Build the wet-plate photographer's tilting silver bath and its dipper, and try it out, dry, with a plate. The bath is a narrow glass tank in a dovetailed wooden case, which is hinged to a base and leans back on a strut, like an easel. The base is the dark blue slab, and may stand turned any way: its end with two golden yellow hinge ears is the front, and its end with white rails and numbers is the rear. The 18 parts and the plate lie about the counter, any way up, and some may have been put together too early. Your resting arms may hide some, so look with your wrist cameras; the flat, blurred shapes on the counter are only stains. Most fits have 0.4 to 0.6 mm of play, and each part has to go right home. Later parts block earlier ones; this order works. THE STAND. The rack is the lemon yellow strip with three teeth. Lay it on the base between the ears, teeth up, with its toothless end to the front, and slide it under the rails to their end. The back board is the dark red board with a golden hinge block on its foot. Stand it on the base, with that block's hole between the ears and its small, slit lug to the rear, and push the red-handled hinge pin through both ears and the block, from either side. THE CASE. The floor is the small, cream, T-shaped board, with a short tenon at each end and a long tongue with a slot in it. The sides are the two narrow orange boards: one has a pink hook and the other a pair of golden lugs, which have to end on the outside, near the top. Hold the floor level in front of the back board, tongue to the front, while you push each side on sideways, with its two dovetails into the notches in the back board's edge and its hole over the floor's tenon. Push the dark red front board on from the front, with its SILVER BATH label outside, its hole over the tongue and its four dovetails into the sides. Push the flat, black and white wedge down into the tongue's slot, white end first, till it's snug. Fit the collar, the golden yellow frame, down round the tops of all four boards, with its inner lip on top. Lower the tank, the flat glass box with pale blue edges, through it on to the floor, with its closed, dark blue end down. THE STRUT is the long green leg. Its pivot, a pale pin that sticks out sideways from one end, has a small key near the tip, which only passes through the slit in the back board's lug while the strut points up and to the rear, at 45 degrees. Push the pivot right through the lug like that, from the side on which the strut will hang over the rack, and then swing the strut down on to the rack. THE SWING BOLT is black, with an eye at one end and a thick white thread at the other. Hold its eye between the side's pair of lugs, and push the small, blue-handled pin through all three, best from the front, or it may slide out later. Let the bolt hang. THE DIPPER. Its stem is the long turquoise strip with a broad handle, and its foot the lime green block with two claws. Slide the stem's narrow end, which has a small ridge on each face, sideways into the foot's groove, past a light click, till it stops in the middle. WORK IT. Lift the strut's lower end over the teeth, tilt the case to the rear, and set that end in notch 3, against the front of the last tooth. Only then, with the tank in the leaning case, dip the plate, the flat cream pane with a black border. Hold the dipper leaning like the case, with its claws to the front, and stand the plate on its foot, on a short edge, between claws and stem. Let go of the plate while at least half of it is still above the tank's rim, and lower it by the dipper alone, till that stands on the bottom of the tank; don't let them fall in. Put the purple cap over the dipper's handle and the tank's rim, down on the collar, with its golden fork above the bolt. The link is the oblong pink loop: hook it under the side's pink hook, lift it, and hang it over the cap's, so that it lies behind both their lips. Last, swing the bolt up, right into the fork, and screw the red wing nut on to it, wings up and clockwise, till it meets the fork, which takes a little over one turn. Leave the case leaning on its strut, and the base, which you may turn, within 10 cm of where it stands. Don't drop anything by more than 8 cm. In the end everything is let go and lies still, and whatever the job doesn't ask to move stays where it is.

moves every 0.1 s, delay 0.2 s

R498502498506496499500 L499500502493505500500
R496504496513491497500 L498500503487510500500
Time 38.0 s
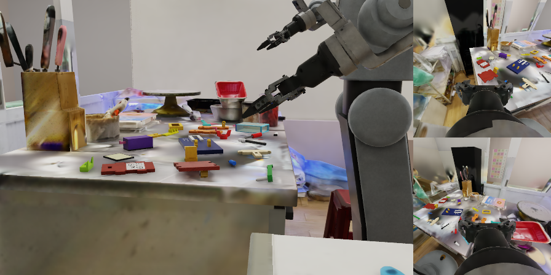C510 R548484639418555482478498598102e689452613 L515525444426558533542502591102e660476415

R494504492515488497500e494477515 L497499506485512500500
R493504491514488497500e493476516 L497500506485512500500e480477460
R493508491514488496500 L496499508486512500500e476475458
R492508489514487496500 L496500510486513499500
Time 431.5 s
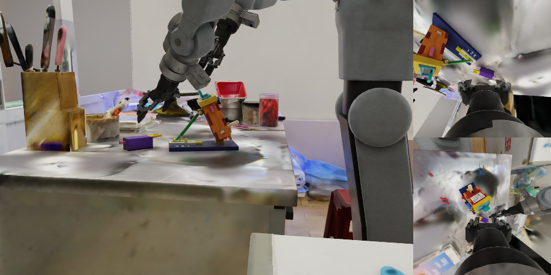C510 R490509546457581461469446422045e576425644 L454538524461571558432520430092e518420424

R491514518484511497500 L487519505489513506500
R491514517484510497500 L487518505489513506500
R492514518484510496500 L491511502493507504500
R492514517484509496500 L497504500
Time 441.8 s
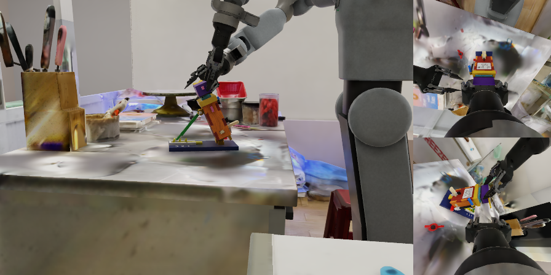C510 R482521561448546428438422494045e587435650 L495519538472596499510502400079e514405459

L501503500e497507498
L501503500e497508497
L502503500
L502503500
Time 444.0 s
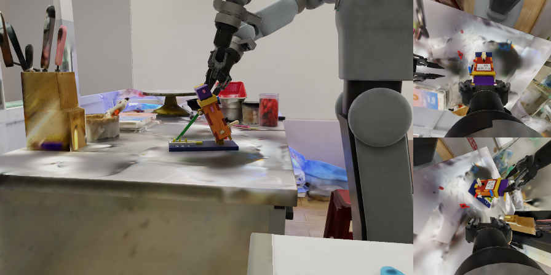C510 R498526584456575451435436459035e604429654 L497517537472596498510501400090e514405458

R518503530509498498500 L504482501503500501500
R520505531509498497500 L504484501506500501500
R518504530509498498500 L505485501506499501500
R518505530509498498500 L504488501508499502500
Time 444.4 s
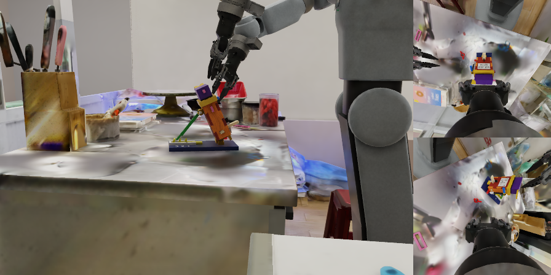C510 R506528597461583460435445448035e613430655 L498509538471596502510505401090e516402454

R519506530509498498500 L503491502511499503500
R519506530509498498500 L503493499512498503500
R519506530509498497500 L505493500512499502460
R519507530509498496500 L505493500512499502460
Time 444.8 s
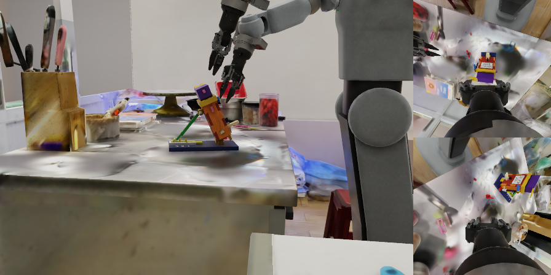C510 R514530609465589471435455439035e620431655 L499505539467593515512520403090e517402444

R518508529509498497500 L505494500511499502460e506504474
R518509530509497497500 L506494500511499502472e506505474
R519510529509497496500 L505494499512499502484
R518510530509498496500 L505495499511499501493
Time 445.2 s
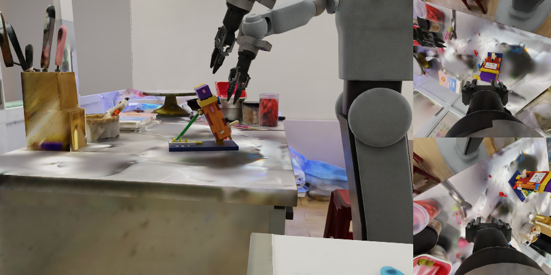C510 R522534621471594482436467430035e625433654 L500502539464588531513537408041e519405432

R517513531511497495500 L506495499512499501500
R516515530511497495500 L505494500513499501500
R515515525510497495500 L506495499511499500500
R514516521509497494500 L505495500510499500500
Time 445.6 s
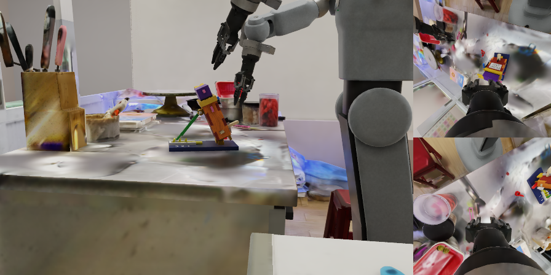C510 R528538633477597495438482423035e627434654 L501499540461580546513554417034e522410421

R510515516508497495500 L504495500509500500500
R508513513507498496500 L503497500508500500500
R507511511506499496500 L503498500507500500500
R505509509505499497500 L503499499505500500500
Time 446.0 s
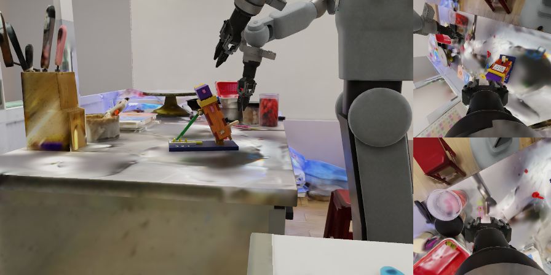C510 R532544639483598506441495420035e624433654 L502497540461573556514565425034e525416412

R504505506503499498500
R503503504 L502497500506500500500
R502501503 L502495501511499500500
R502501502 L504498499511499499500
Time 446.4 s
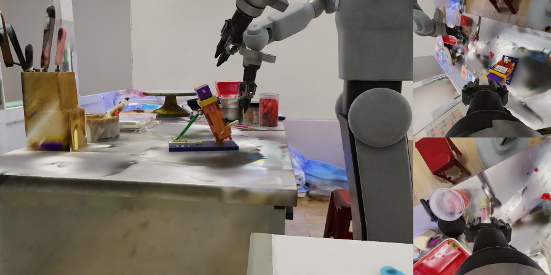C510 R533545641486598510442500419035e622432655 L503495541460568562513571430034e528419407

R501501502 L504499499506500500500
R501501502 L503498500506500500500
R501501502 L503496502509500500500
L503498500510500499500
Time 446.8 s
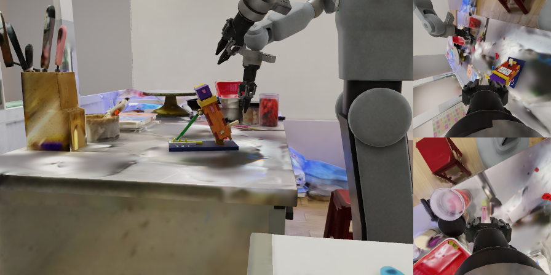C510 R533546642486599510442500419035e622432655 L504494541460559570513579440034e532425401

L503499499508501499500
L502501499503500499500
L501501499
hold
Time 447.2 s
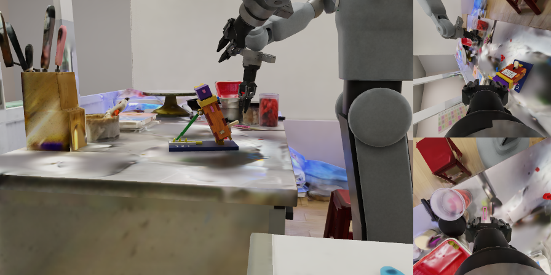C510 R533546642486599510442500419035e622432655 L504493541460552575514585449034e536428397

hold
hold
R499510500
R499519501
R500515501
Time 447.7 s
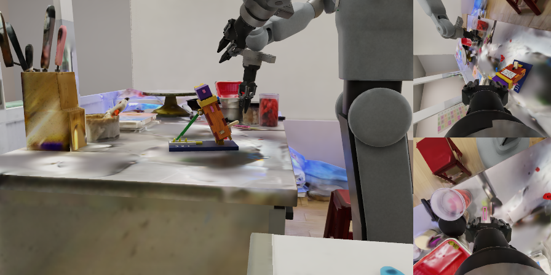C510 R533548642486598510442500419035e620432655 L505493541460552575514585449034e536429397

R500512501
R497512501
R499513501
R499507500
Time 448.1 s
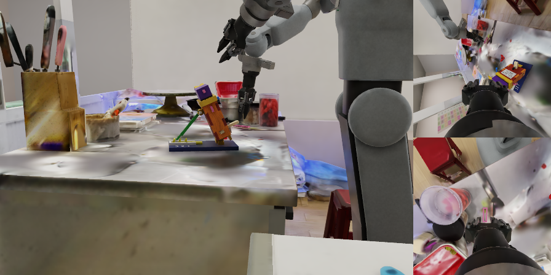C510 R533553642486599510442500419035e617432655 L505493541460552575515585449034e536429397

R499505500
R499506500
R499506500
R499505500
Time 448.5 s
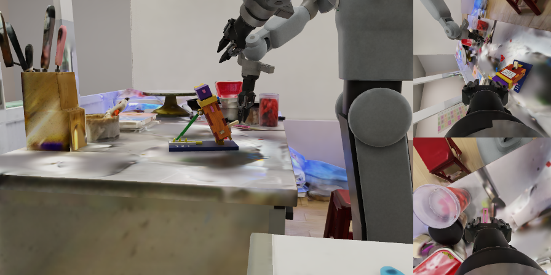C510 R532556643487599510442501419035e614432655 L505493541460552575515585449034e536429396

R498503500
R499504500
R499505500
R499505500
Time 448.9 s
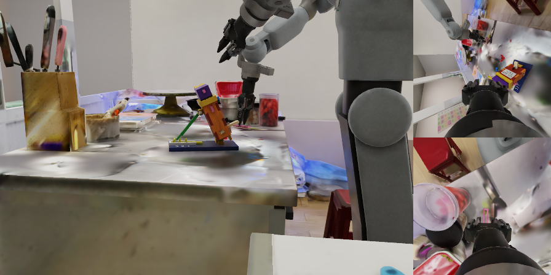C510 R532558643486599510442501419035e613432655 L505493541460552575515585449034e536429396

R499502500499500500465
R499500499499500501465
R499500499500500501477
R499500499500500500482
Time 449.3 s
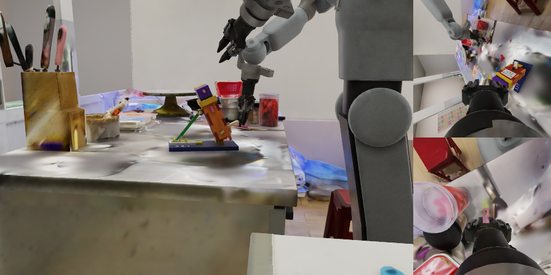C510 R532559643486599510442500419019e612432655 L505493541460552575515585449034e536429396

R499500498500500500482
R500500499500500500482
hold
hold
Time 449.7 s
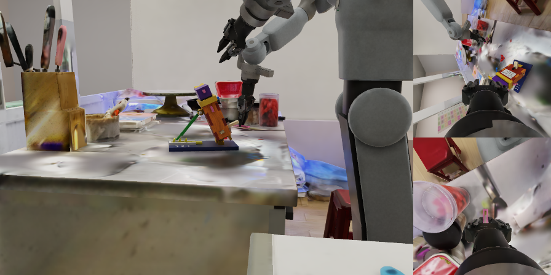C510 R532559643487599510442501419019e614432655 L505492541461550577514586451034e538431395

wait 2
R500492500 L500498502508501500500
R500485500 L501496503515501499500
R496472500 L501500500517500498500
R496464499 L501498502517501498500
R494475499 L500502499509501498500e503500498
R491479490493501507490 L498501500509501499500e499496501
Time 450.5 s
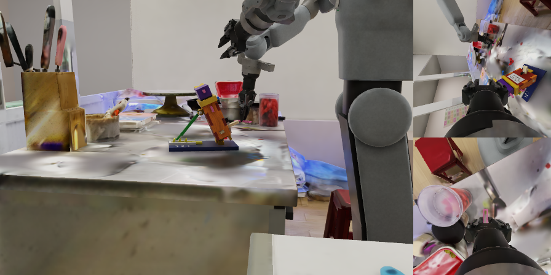C510 R533550643488599510442501419019e619432655 L506490543463532587515595471034e541434392

R491475482487502510490 L500496504515502499500
R488471477487502511490 L500502503515502498500
R485472474488501510490 L498502503513502498500
R488478478490501508490 L498502503510502498500e486496512
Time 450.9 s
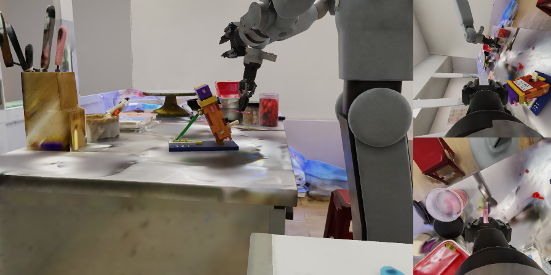C510 R530541637477597498441484421019e629435654 L506488544466516593516598489034e541435392

R488480480491501507490 L498504501504500499500e486488512
R487479474490501507490 L499504499
R486478473491501508490 L500502499
R486479473491501507490
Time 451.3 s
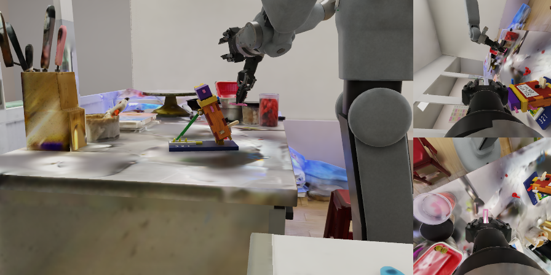C510 R526533627468593484443467425019e635438653 L506488545467508594518598497034e538435394

R486479471490501507490 Le494490506
R485480472491501507490 Le493488507
R486481472491500506490
R486480470491500506490
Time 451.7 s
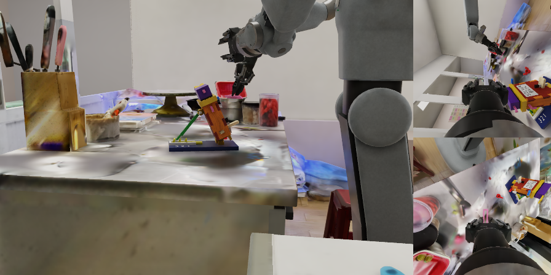C510 R521526615459587472445452431019e637439652 L506488545467508594517598497034e537433395

R486481472492501506490
R486481470491500506490
R486481469491500506490 Le495492505
R487483471492500505490 Le495492505
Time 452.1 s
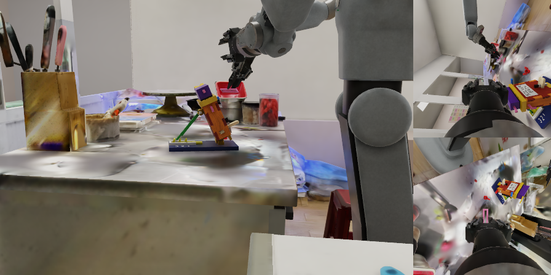C510 R515519603452579462449439439019e637439652 L506488545467508594518598497034e536432396

R488484469491499505490
R488484468491499505490
R489486470491500505490
R489486469490500505490
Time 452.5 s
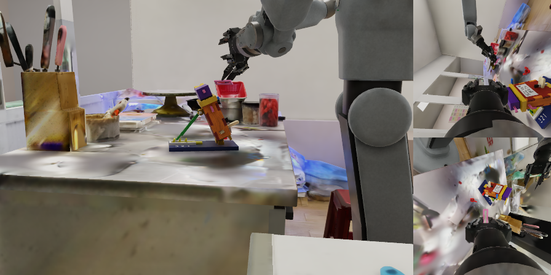C510 R510511591446569452455428448019e634437653 L506488545467508594517598497034e535431397

R490486469490499504490
R490486469491499504490
R490485469490499505490
R491485468488499505490
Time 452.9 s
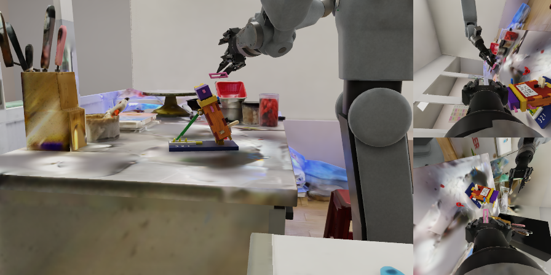C510 R504505579441557443460418459019e629435654 L506488545467508594518598497034e535430397

R492487472489499505490 Le497495503
R493488473489499505490 Le497495503
R493488475489499505490
R495490479491499504490
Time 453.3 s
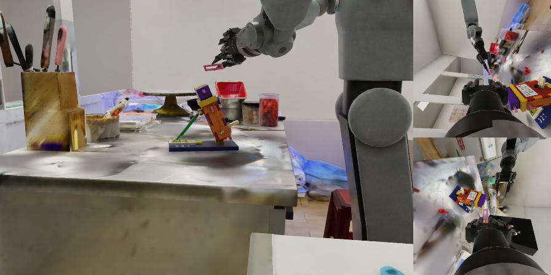C510 R500498567437541434468409473019e623433655 L506488545467508594518598497034e535430398

R496492485491499503490
R496492489491499503490
R497495492493500503490
R498496493494500503490
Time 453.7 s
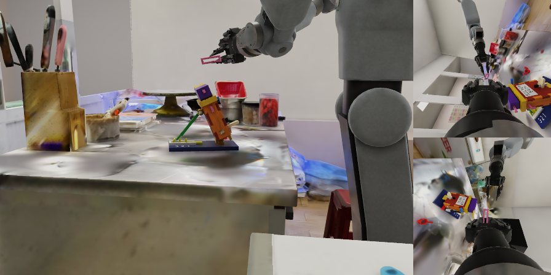C510 R499493559436526428475404487019e616432655 L506488545467508594518598497034e535429398

R499498495496499502490
R499498497495499502490
R499496498494500502490
R500498499495500502490
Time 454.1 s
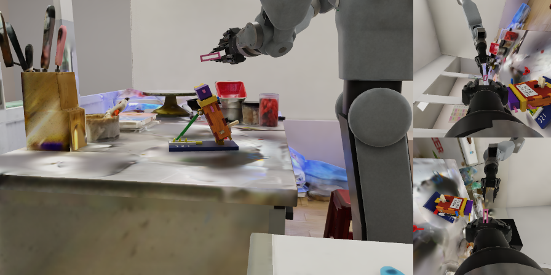C510 R498491557436518425479402495019e614432655 L506488545467508594518598497034e534429398

R500497499495499502490
R500498499495499502490
R500498499496499502490
hold
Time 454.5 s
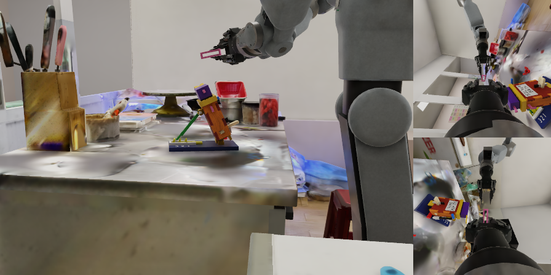C510 R499489556436511424482402501019e612433655 L506488545467508594518598497034e534429398

hold
hold
hold
hold
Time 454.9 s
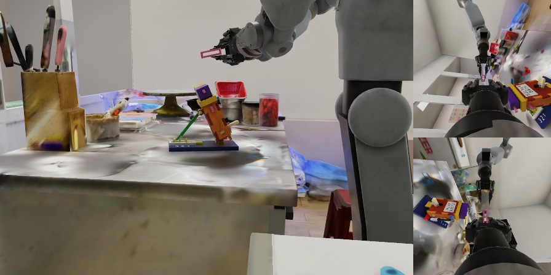C510 R499489556437509423482402503019e611433655 L506488545467509594518598497034e533429399

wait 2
L496500504
L493500507501501500500
L492500512
L493502513
L495501513
L496500507
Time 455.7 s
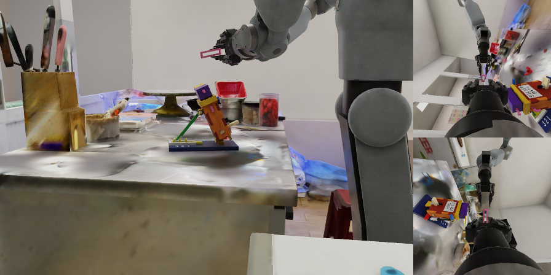C510 R499489556437509423482402503019e611433655 L503489550468508594518598498034e531430402

L497500506
L497500506
L497500506e493496509
L497500506e493495509
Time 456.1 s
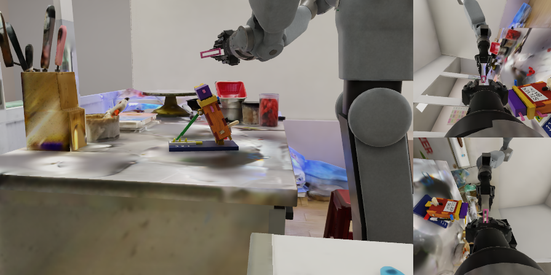C510 R499489556437509423482402503019e611433655 L502489552468508594518598498034e528430405

L498501503
L498501503
L497501505
L498500504
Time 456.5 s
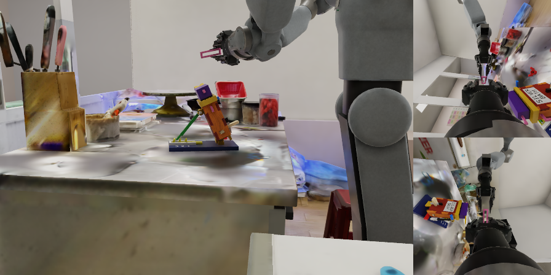C510 R499489556437509423482402503019e611433655 L502489554468508594518598498034e526429408

L499499501500500500465
L499500500500500500465
L500500500500500500477
L500499500500500500481
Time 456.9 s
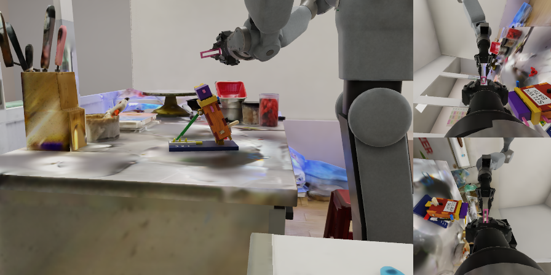C510 R499489556437509423482402503019e611433655 L501489555468508594518598498019e525429409

L499499500500500500481
L500500500500500500481
L500500500
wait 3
R500500500500500500514
R500500500500500500511
R500500500500500500509
hold
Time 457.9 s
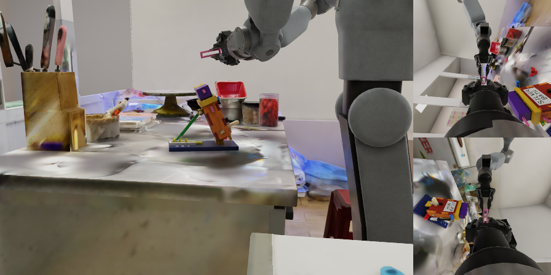C510 R499489556437509423482402503027e611433655 L501489555468508594518598498019e525429409

R504500506
R509499512
R509498515
R508496513
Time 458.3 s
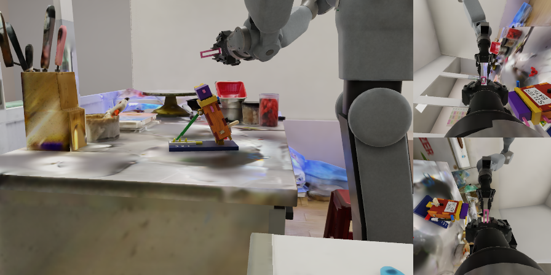C510 R501489558437509423482402503029e614434655 L501489555468508594518598498019e525429409

R507497509
R505497507
R504497506
R503497505
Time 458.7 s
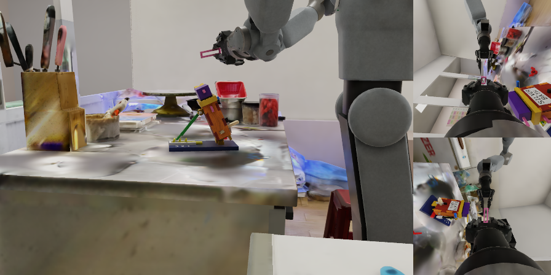C510 R504489562437509423482402503029e620434655 L501489555468508594518598498019e525429409

R503498504
R503498504
R503498504
R503497504
